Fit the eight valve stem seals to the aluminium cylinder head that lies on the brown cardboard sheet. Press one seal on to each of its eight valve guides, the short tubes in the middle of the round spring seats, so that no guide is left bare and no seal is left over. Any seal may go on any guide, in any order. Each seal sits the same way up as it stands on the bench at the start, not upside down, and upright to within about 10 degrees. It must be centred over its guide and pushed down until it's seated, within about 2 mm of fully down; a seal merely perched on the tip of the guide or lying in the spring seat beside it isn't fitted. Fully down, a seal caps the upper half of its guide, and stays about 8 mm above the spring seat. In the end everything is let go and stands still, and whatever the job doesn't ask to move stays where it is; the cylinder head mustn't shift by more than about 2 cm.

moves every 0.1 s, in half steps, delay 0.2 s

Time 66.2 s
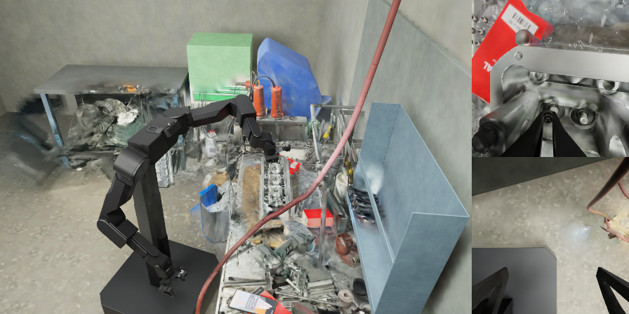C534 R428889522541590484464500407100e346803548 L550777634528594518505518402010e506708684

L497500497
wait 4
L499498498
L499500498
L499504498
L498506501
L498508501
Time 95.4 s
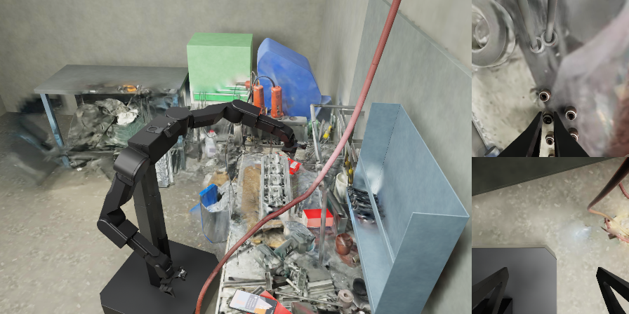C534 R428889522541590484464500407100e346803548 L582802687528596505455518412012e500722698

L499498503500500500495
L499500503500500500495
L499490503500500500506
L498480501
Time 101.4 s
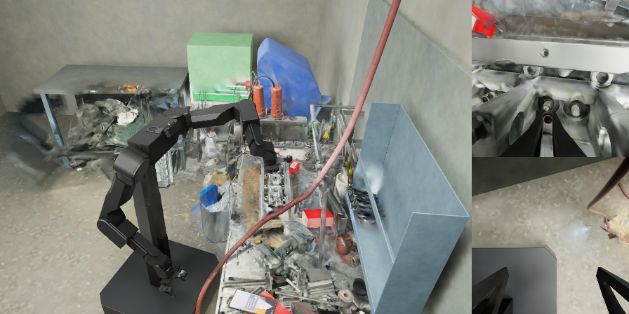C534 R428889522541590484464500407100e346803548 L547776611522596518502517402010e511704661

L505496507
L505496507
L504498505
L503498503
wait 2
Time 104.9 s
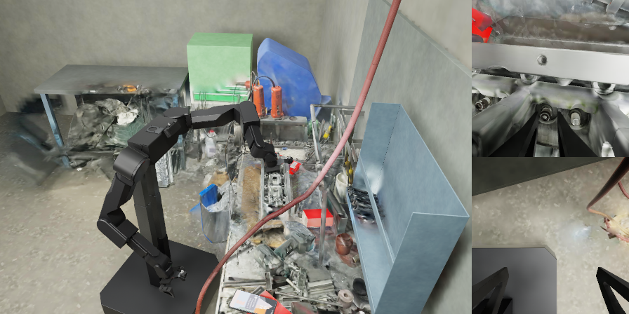C534 R428889522541590484464500407100e346803548 L548779611523596517503517401020e511706662

L504458494
L503458490
L502468493
L502480495
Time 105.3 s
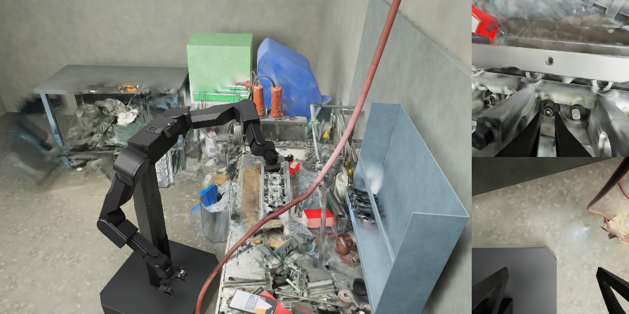C534 R428889522541590484464500407100e346803548 L548775611523596517504516401015e511704662

L500486496
L499488496
L499488496
L500486496
L498488494
L498492494
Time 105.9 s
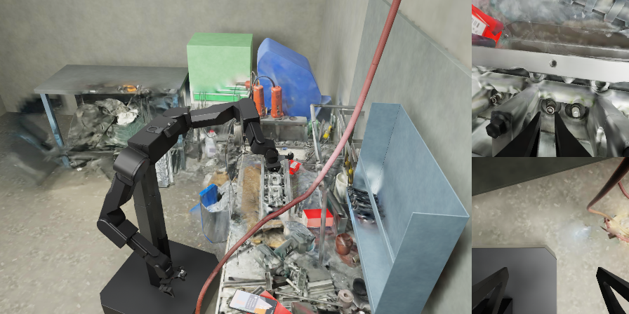C534 R428889522541590484464500407100e346803548 L549773611523596517505516401015e511702662

hold
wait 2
L499486498500502500509
L499474496500500500509
L499450492499502498506
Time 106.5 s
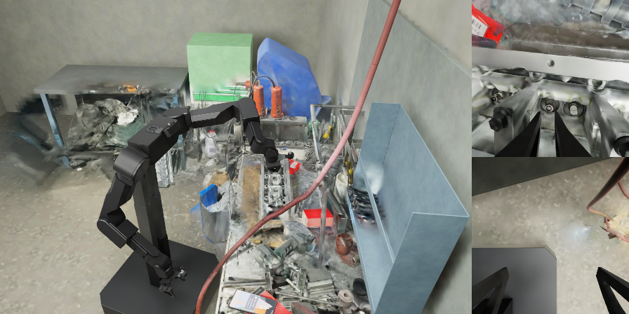C534 R428889522541590484464500407100e346803548 L549772611523596517505516401016e510701661

L496436489
L497422493
L495418498
L499434520
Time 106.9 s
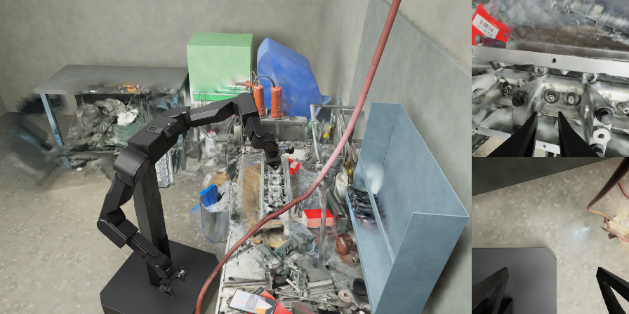C534 R428889522541590484464500407100e346803548 L548762610523596517506516401022e508694661

L502454540
L506484564498504501500
L511498584496504501500
L509504578496504500500
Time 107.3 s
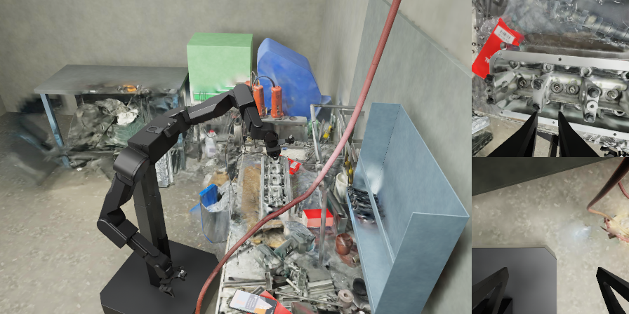C534 R428889522541590484464500407100e346803548 L548750612525596516503516401022e504684664

L507502573495506498500
L507500573492512497500
L508500583490510497500
L506500560495504498500
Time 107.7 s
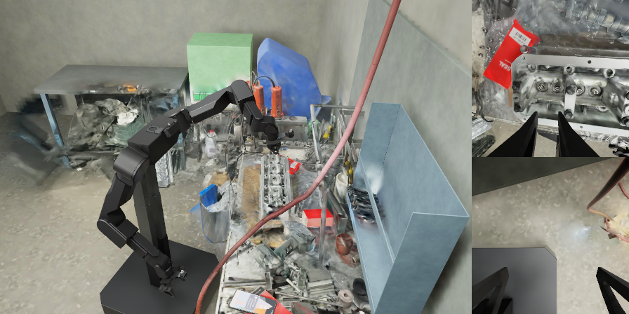C534 R428889522541590484464500407100e346803548 L549750626524596512498512401022e501685679

L506500554495506498500
L506500555492516497500
L509500584489512498500
L508504565493502498500
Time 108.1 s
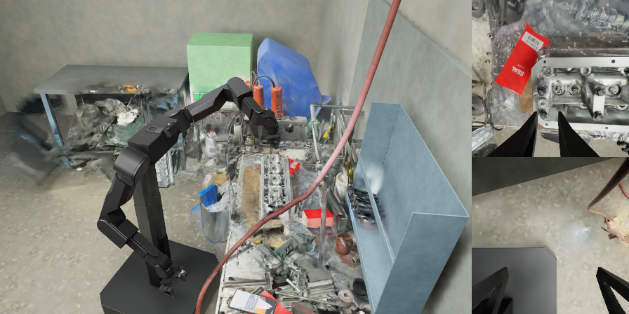C534 R428889522541590484464500407100e346803548 L551750637526597505491508401022e496687692

L513506555495504498500
L519506555492512497500
L524510585488508496500
L521510571493498498500e472532549
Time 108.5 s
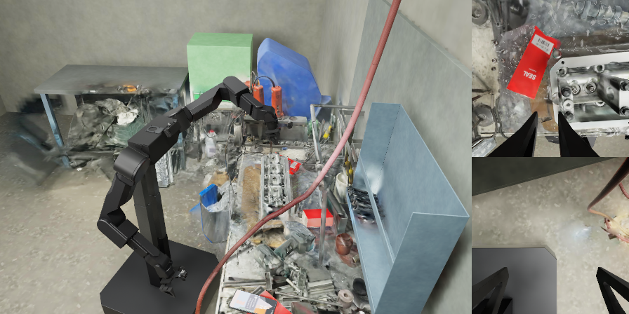C534 R428889522541590484464500407100e346803548 L552751647527596497482502402022e489690703

L528518556495500498500e486532531
L537530541490510497500
L546542564489508500500
L531532559494498500500
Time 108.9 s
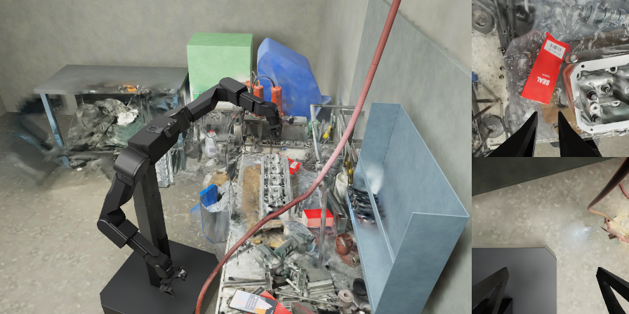C534 R428889522541590484464500407100e346803548 L556752657528595490476497403022e485695712

L535532553494498500500
L540538538491510499500
L554552557491506499500
L536536544
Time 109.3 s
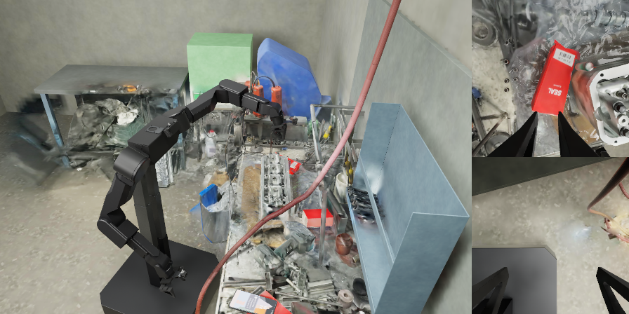C534 R428889522541590484464500407100e346803548 L563757665529594483468492405022e484699714

L536534544494500500500
L543536535491510499500
L552554553492506501500
L536538544
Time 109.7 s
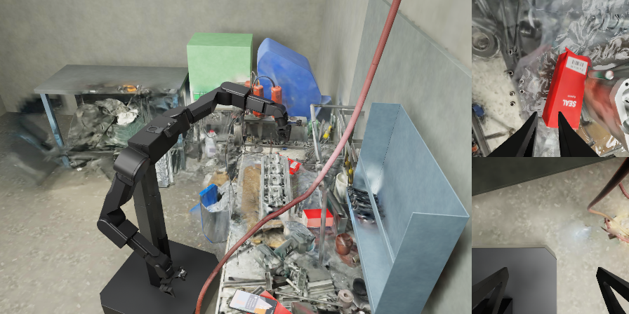C534 R428889522541590484464500407100e346803548 L571764671528593475462487408022e486702713

L532542539497498499500
L530552529495506498500
L529570532496504501500
L520576531e527552475
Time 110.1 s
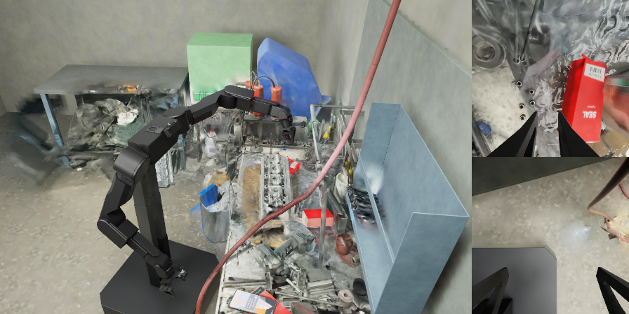C534 R428889522541590484464500407100e346803548 L578771676528591469457483411022e491706708

L514572525498498501500e519550482
L503554514
L501544513
L500534506
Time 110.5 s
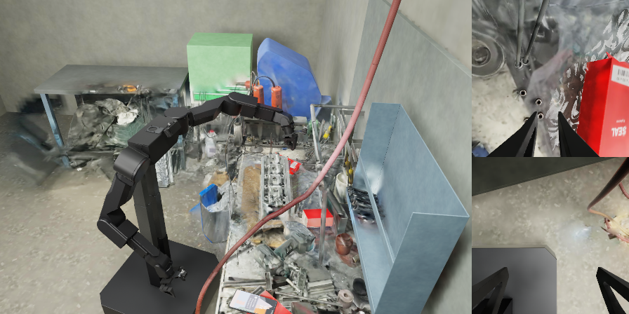C534 R428889522541590484464500407100e346803548 L581784680526590466455480413022e496714704

L496542506
L493542503
L497534503
L495534504
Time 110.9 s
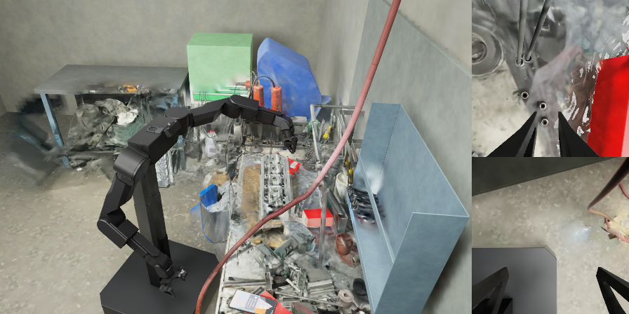C534 R428889522541590484464500407100e346803548 L582789680527590466456481412022e498717702

L496526506
L493526505
L496524506
L493528505
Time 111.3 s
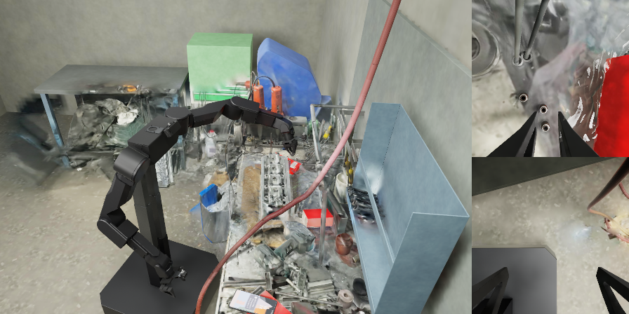C534 R428889522541590484464500407100e346803548 L582793680527590466456481413022e499719700

L494528502
L495526504
L495528504
L495522504
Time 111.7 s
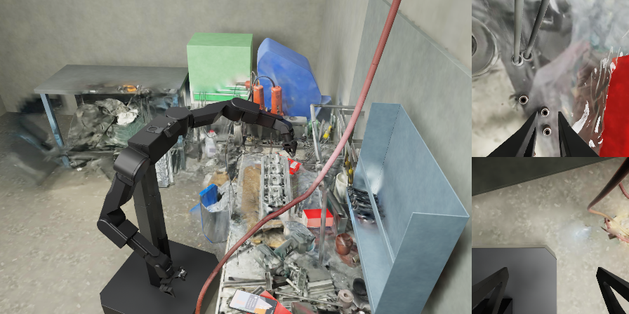C534 R428889522541590484464500407100e346803548 L582795680527590466456481413022e499720699

L493516505
L495510504
L493510505
L493510505
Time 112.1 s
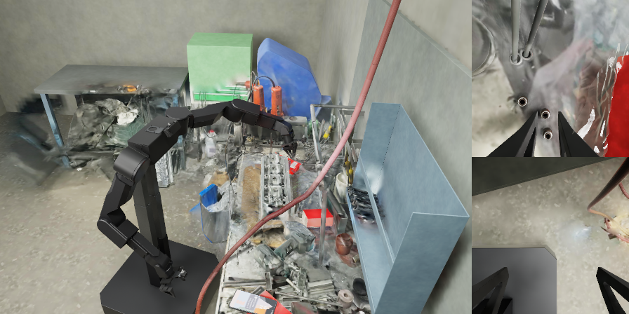C534 R428889522541590484464500407100e346803548 L582797680527590466456481413022e500722699

L493510505
L495510504
L497504503
hold
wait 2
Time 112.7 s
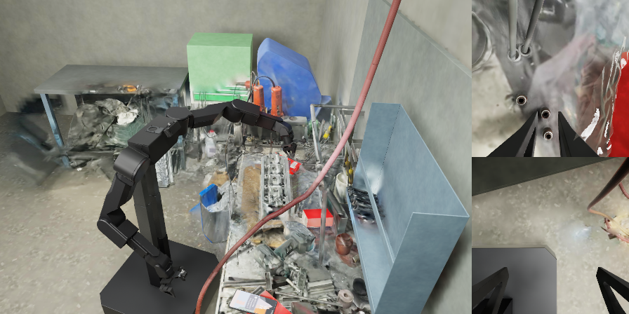C534 R428889522541590484464500407100e346803548 L581799680526591466455480413022e500722699

L499502503
L499506503
L499512503
L499514503
L500514500
L500512496
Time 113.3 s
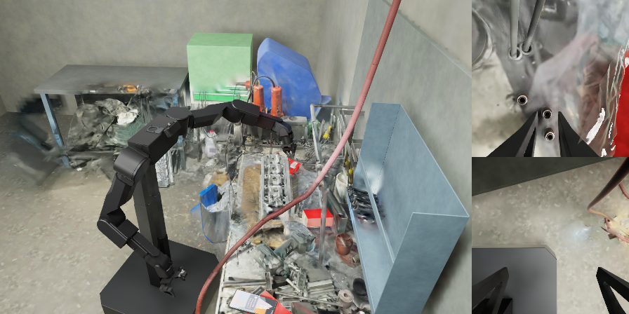C534 R428889522541590484464500407100e346803548 L581800681526590466456480412022e500723699

L501508491
L502502493
L502500493
L502500493
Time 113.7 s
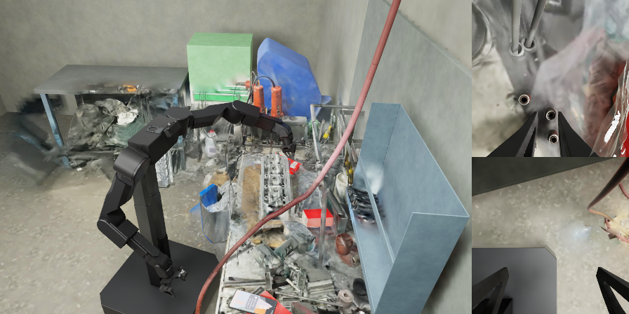C534 R428889522541590484464500407100e346803548 L581802682526591467456480412022e500724698

L502500493
L500500496
hold
hold
hold
